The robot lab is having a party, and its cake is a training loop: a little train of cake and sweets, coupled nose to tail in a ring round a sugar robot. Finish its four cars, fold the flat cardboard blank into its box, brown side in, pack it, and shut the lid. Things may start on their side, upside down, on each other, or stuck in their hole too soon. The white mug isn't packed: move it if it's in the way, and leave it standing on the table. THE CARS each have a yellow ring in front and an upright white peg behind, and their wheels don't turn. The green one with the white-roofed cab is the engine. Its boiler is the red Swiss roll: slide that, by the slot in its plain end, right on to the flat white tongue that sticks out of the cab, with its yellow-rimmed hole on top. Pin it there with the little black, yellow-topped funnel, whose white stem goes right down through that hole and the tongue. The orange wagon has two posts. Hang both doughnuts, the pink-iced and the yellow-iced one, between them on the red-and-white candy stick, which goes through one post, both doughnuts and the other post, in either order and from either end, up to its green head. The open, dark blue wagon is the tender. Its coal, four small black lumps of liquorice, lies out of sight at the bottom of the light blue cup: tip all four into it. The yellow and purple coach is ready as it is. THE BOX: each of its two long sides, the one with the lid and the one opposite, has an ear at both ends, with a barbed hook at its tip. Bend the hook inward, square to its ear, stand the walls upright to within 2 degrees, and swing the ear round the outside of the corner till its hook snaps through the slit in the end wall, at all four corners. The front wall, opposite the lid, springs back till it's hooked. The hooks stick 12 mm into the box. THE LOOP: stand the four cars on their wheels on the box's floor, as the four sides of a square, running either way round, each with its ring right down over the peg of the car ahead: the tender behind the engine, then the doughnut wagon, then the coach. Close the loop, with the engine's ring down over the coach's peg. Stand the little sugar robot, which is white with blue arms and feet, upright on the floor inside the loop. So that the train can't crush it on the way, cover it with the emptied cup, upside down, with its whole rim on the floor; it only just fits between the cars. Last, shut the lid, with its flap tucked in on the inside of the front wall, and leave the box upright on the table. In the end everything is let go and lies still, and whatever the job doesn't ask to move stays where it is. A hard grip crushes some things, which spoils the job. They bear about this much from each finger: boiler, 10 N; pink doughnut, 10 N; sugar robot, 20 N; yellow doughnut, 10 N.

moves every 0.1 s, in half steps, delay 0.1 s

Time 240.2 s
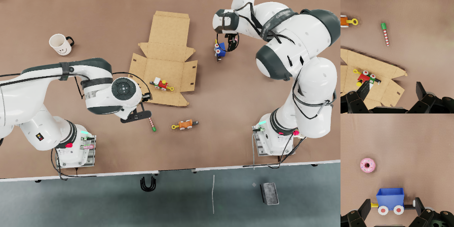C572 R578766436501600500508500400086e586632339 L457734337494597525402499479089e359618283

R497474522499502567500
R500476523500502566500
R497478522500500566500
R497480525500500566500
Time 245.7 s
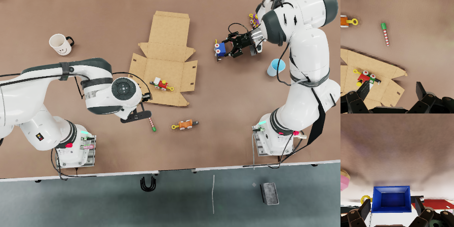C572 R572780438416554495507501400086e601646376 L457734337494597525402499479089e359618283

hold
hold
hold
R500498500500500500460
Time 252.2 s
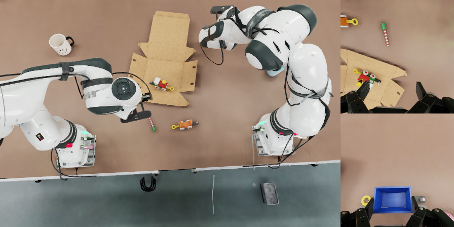C572 R563771465496587549600500508070e582641353 L457734337494597525402499479089e359618283

hold
hold
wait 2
R499506498
R499512498501500502490
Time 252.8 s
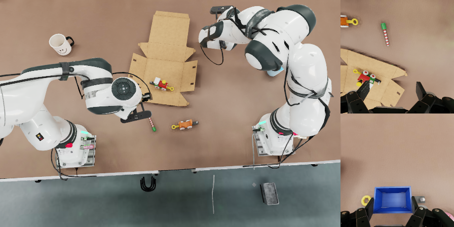C572 R563771465496587549600500508070e581642353 L457734337494597525402499479089e359618283

R499518498
R503522500
R506520501
R504518502
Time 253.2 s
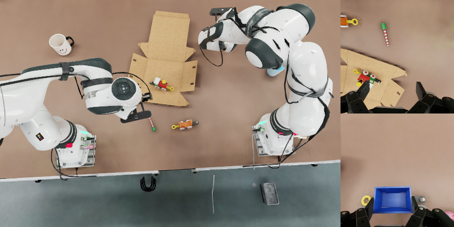C572 R562773465495587550600501508070e582642355 L457734337494597525402499479089e359618283

R502516503
R500514503
R500510503
R501504502
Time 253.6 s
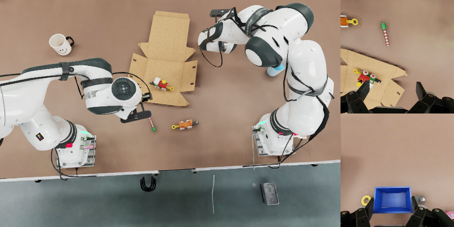C572 R563776465495587550600501507070e582644357 L457734337494597525402499479089e359618283

R503504500
R503504500
R503504500
R502504499
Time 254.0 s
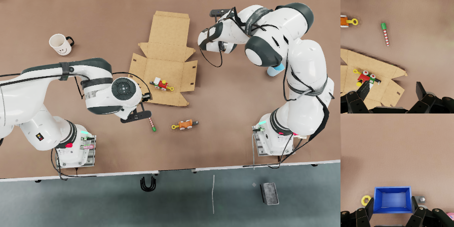C572 R562776465495586550600501507070e582644357 L457734337494597525402499479089e359618283

R503504498
R503504498
R503504498
R503504498
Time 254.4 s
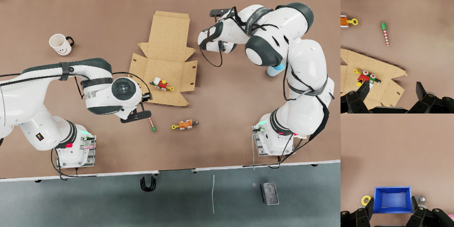C572 R562776465495586550600501509070e582644358 L457734337494597525402499479089e359618283

R503504498
R502504496
R502504496
R502504496500500500517
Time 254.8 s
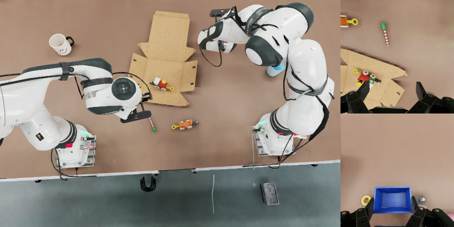C572 R563776465495586550600501508070e583644358 L457734337494597525402499479089e359618283

R500504497500500500517
R500504497500500500517
R500502497499500498513
R498496501
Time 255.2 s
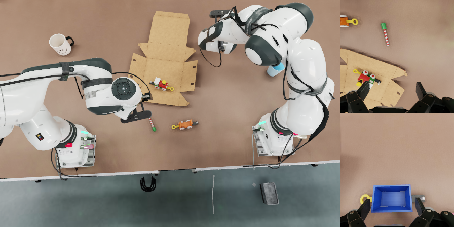C572 R563777465495587549600501508087e582644358 L457734337494597525402499479089e359618283

R495488504e503494498
R495486504
R494488502
R497490500
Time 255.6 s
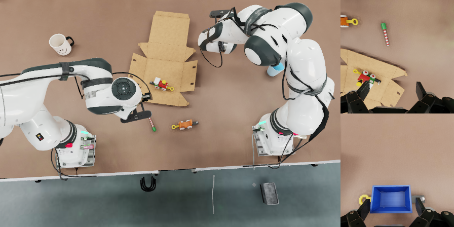C572 R563778465496587550600500508087e582645358 L457734337494597525402499478089e359618283

R498492497
R498494494
R501472479
R505450464
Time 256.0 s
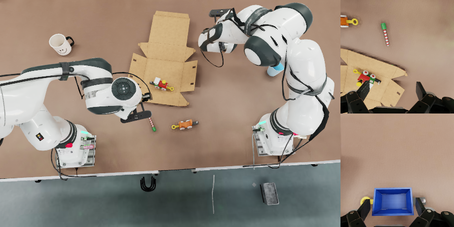C572 R562777466496586550600500508087e582644357 L457734337494597525402499478089e359618283

R506430449
R505418438
R504440446495498504500
R505466458495498504500
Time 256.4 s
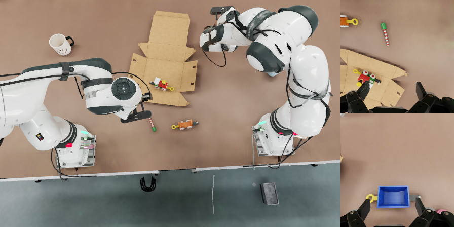C572 R563767463497586552600499508087e582640350 L457734337494597525402499478089e359618283

R506490472495498504500e515480483
R510500487e506492495
R508502494
R502500496
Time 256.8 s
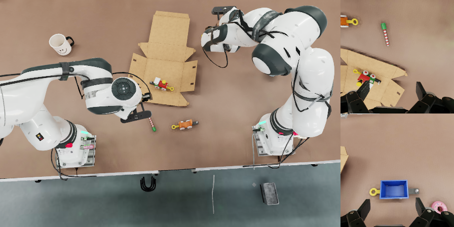C572 R563764459495586550600501508087e584636346 L457734337494597525402499478089e359618283

hold
R496498498
R494496499
R493496501
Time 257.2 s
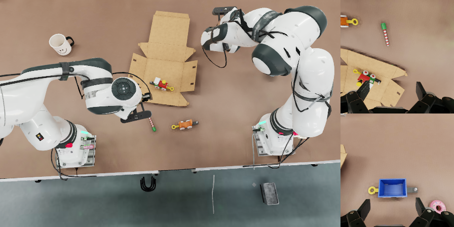C572 R564765458495587550600500508087e584636346 L457734337494597525402499478089e359618283

R494496502
R497498502
hold
hold
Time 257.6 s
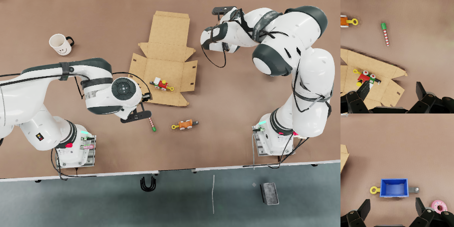C572 R563764458494587550600501509087e584635345 L457734337494597525402499478089e359618283

hold
R525492486487496493500
R550482469475490487500
R549478472477490487500
R562478459475486484500
R571488445470484480500
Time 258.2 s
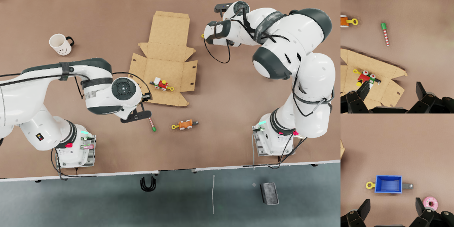C572 R567762457496591542599499512087e584634342 L457734337494597525402499478089e359618283

R560496451475486484500
R566496449472486484500
R573496444470484480500
R560498456477486483500
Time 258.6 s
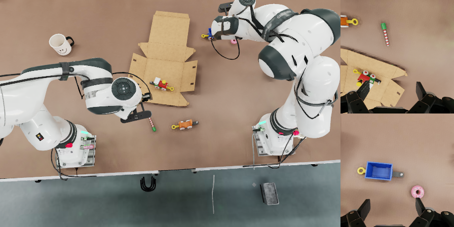C572 R576761450501597526598494520087e588630339 L457734337494597525402499478089e359618283

R567494456474484482500
R573494451470482480500
R585494444464480477500
R590490446463480475500
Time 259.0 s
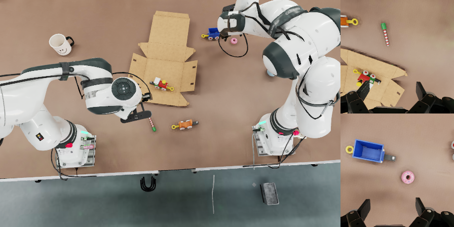C572 R586761442507599510595491529087e591629339 L457734337494597525402499478089e359618283

R590490450463478475500e525492519
R591490455462478474500e518496524
R595492456462478474500
R598492460462478474500
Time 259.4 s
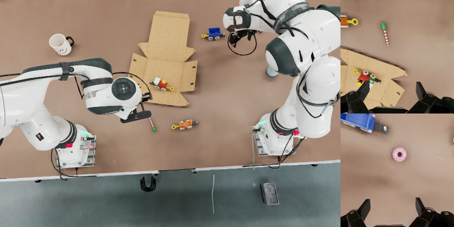C572 R598761432517598490590489542087e593628340 L457734337494597525402499478089e359618283

R599494461462478474500
R602498462462478471500
R579500482475484474500
R586504484475482471500
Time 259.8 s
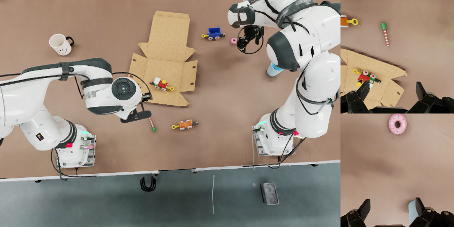C572 R608760423524593471585494553087e594628344 L457734337494597525402499478089e359618283

R594506480471478466500
R608510472465476461500
R615512472464476460500
R596510486475480464500e455546537
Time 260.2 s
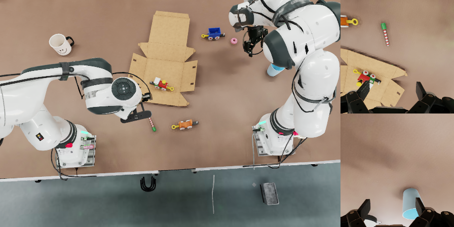C572 R617760416533585459579498561087e592631347 L457734337494597525402499478089e359618283

R589510491477482467500e460546536
R584508493478482469500
R579506492480484470500
R570504499485486474500
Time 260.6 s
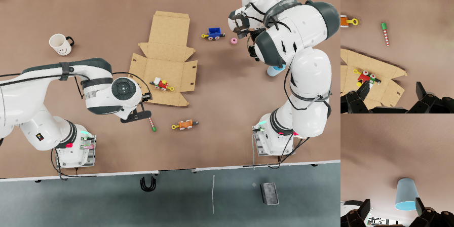C572 R626762411543576451574501567087e588635350 L457734337494597525402499478089e359618283

R565506503488486474500
R561506506489488476500
R558508506490488477500
R556508507490490477500
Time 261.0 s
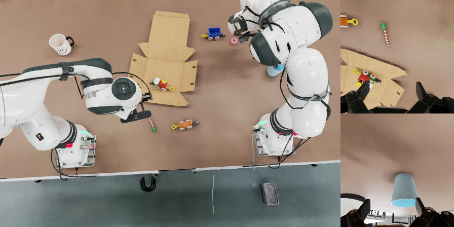C572 R630763408548571448571503570087e586637352 L457734337494597525402499478089e359618283

R555506508491490479500
R555506508491490479500
R553506510493488478500
R549504510494490479500
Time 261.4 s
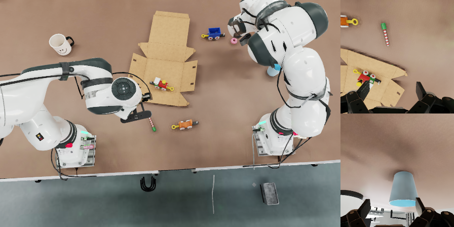C572 R633764407551567446570504571087e585639353 L457734337494597525402499478089e359618283

R544502514495492481500
R541500514498492481500
R538498516498492481500
R538498516499494483500
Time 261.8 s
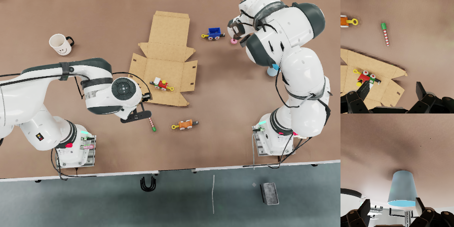C572 R634765406552566446569505572087e584640354 L457734337494597525402499478089e359618283

R536498517499494483500
R531500514501496484500
R521502511500498487500
R511502507501500492500
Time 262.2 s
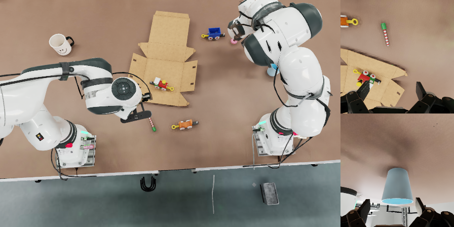C572 R638764408557562446567502574087e583642355 L457734337494597525402499478089e359618283

hold
hold
R496496498
R496496495
